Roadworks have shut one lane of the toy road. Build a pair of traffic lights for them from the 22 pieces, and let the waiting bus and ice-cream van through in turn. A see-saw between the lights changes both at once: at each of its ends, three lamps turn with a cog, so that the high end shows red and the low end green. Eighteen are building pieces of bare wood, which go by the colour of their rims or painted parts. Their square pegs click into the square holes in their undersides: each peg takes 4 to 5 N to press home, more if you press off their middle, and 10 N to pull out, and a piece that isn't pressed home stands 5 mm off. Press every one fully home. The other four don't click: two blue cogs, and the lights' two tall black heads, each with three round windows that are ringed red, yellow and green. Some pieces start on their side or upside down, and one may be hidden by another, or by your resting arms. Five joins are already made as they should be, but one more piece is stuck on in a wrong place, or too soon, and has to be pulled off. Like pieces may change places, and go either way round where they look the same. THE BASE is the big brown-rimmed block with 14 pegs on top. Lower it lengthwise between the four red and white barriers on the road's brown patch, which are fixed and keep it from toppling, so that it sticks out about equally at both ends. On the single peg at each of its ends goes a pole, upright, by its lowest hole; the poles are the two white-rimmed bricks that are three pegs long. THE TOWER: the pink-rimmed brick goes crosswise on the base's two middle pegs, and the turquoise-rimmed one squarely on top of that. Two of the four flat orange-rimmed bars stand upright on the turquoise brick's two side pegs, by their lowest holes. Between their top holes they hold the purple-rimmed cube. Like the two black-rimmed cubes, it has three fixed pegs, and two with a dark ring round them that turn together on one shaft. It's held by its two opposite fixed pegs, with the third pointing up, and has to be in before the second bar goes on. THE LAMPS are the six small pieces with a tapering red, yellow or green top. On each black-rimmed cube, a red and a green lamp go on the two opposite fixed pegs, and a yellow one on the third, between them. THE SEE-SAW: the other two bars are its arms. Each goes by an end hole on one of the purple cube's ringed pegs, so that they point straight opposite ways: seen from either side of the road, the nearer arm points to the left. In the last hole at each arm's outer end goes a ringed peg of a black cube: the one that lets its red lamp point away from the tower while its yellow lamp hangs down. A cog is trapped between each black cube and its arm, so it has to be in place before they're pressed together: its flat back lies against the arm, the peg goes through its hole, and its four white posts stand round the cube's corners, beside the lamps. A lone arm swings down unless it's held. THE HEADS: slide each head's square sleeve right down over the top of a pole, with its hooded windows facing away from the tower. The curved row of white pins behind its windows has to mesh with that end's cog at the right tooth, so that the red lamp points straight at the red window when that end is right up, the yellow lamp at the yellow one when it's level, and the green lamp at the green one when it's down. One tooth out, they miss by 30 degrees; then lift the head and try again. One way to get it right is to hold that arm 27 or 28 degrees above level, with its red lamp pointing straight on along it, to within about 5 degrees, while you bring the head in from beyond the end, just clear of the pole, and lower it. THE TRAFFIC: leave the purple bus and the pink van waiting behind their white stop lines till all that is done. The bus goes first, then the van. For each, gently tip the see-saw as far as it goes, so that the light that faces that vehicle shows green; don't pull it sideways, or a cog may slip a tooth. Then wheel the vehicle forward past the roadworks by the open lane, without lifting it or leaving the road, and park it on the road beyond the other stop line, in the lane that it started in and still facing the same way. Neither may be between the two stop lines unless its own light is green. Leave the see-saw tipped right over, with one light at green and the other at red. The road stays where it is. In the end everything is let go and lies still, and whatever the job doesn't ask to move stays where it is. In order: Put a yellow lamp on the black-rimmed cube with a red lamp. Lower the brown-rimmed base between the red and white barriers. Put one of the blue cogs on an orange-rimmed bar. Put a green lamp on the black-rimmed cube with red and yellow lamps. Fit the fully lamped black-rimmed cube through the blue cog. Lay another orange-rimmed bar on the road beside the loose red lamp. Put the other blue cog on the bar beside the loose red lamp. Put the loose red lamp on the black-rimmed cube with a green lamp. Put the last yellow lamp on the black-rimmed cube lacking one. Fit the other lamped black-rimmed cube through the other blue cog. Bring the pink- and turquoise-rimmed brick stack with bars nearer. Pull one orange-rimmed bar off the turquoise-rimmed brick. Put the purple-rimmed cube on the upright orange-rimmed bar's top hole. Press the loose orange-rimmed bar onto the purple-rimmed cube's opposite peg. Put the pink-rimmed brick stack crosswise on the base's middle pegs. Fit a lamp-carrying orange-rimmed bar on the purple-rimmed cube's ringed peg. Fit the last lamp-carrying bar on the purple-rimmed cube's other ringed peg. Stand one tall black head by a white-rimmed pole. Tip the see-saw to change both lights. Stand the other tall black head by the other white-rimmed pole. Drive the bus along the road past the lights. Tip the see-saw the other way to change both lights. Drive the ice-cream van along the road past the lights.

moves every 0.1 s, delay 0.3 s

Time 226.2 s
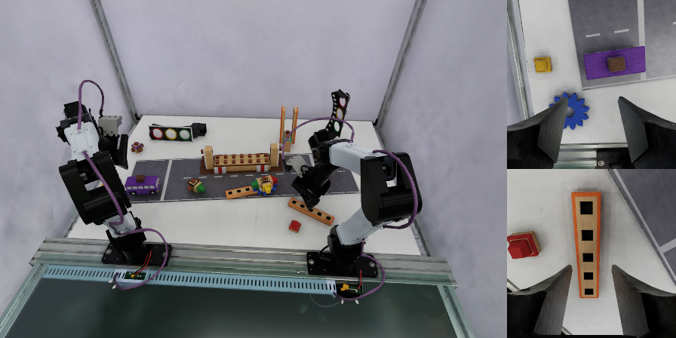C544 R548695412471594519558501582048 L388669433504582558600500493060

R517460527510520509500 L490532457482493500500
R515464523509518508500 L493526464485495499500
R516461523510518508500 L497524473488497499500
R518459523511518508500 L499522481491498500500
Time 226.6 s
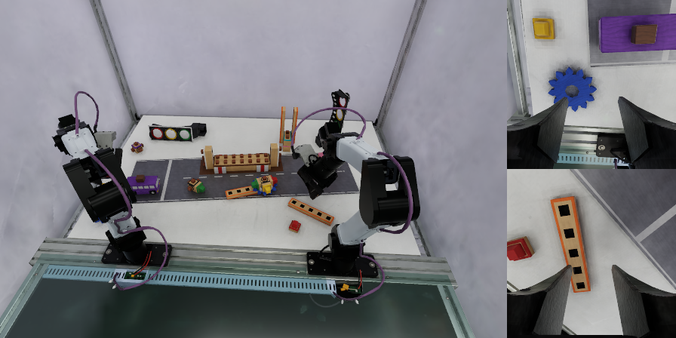C544 R551688418469591529569500573048 L382678422499589545600500502060

R517461521510517507500 L500520486493499500500
R520457521512518507500 L499515491495499500500
R522456520512518508500 L498511496497500501500
R521458519512517507500 L498508498
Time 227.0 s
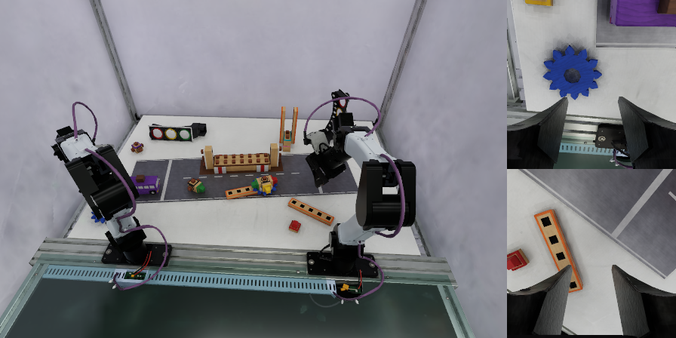C544 R557680424470586541580499561048 L381686415498593536600500506060

R524454519513517507500 L499506498
R524452517514516507500 L499504498
R525453516514516506500 L500503497
R524454513514515505500 L501503497
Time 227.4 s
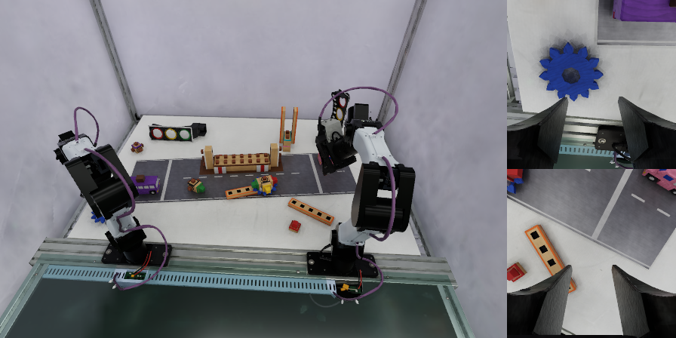C544 R563672428472580553588499547048 L381689414498594534600500507060

R519458511513513504500 L501502496
R517461510512511504500 L501502496
R516463510511510503500 L501503496
R515466509510509502500 L502503496
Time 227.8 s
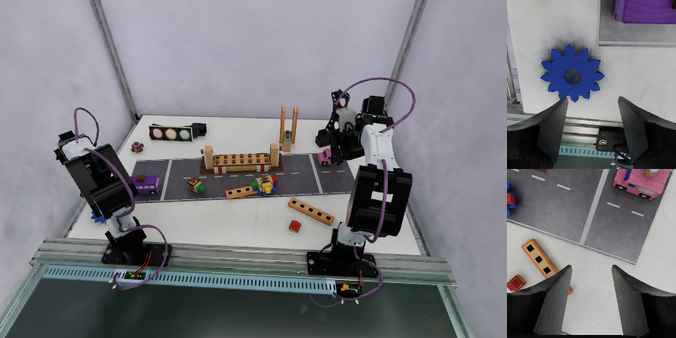C544 R569663431477574563594500535048 L380689415497594535600500507060

R512470508509507501500 L502503496
R511472507509507501500 L502503496
R511473506509506501500 L502502496
R512471507509507500500 L502502496
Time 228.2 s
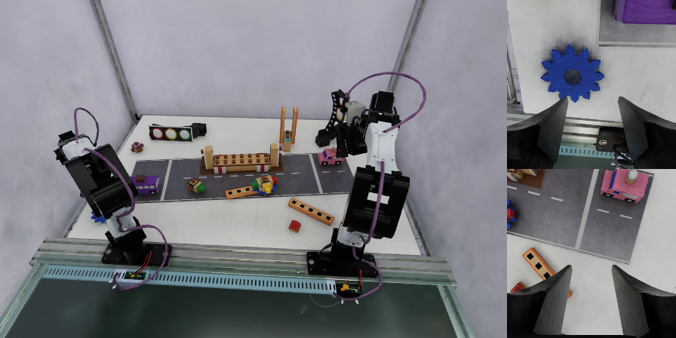C544 R573658432479570568596501528048 L380689415497594535600500507060

R512470507510506500500 L501502496
R511470507510506500500 L502502496
R510473506509505500500 L502502497
R508475506508504499500 L502502497
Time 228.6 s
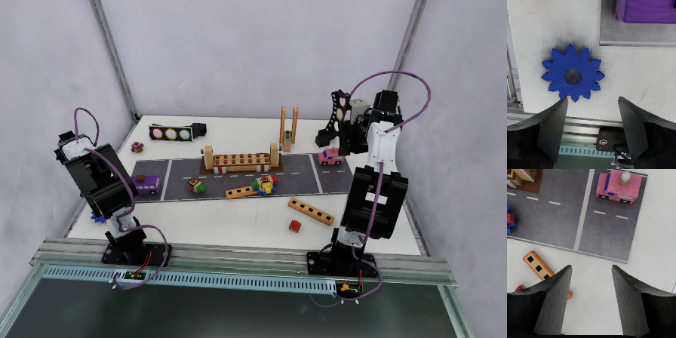C544 R574657433481569570597503524048 L380689414497594534600501507060

R507477506508504499500 L502502497
R507478506507504499500 L502502497
R507479506507503499500 L502502497
R507479506507503499500 L502502497
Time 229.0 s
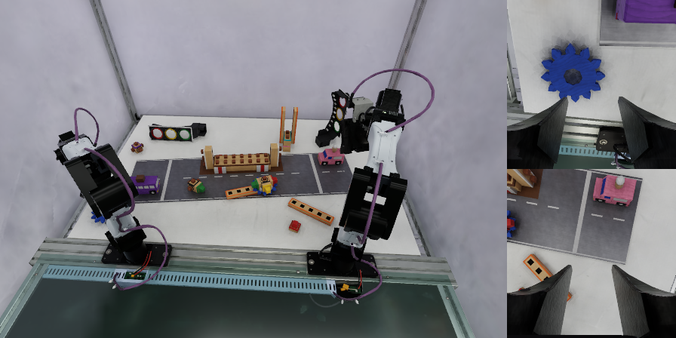C544 R575655433482567572597503522048 L380689414497594534600501507060

R507479506507503499500 L502501497
R507479506507503498500 L501501498
R507479506507503498500 L501501498
R507479506507503498500 L502500498
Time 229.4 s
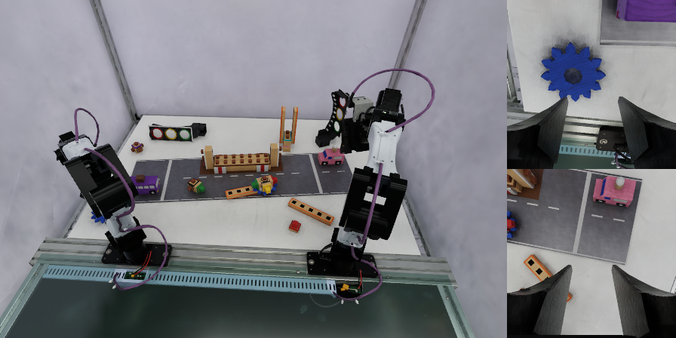C544 R575654433482567572597503522048 L380689414497594533600501507060

R507479506507503498500 L502500498
R507479506507503498500 L502500499
R507481505506503499500 L502500498
R505487503504503499500 L502500498
R502495501 L502500498
L502500499
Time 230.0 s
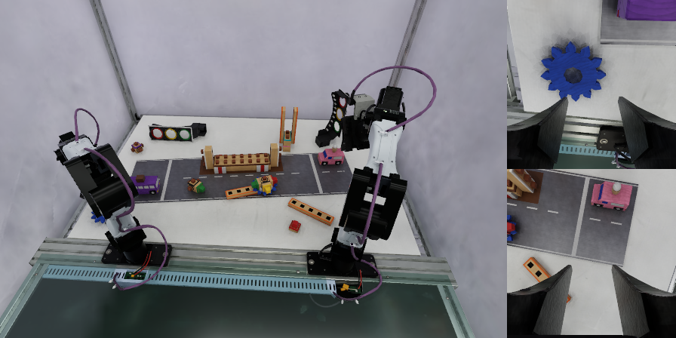C544 R576652434482566573598502522048 L380689414497594533600501507060

L502500499
L502500499
L502500499
L502500499
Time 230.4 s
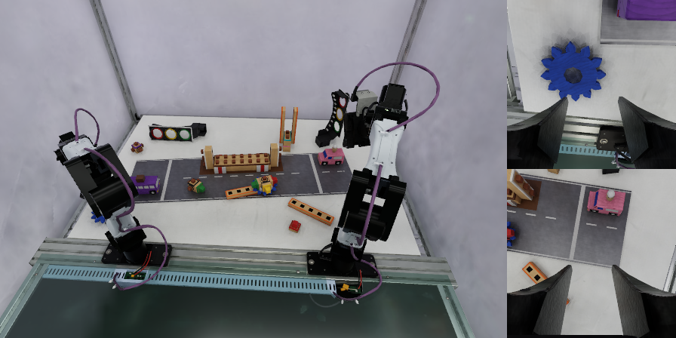C544 R577649435484563576598500520048 L380689414497594533600501507060

hold
hold
R502501500
R502501500
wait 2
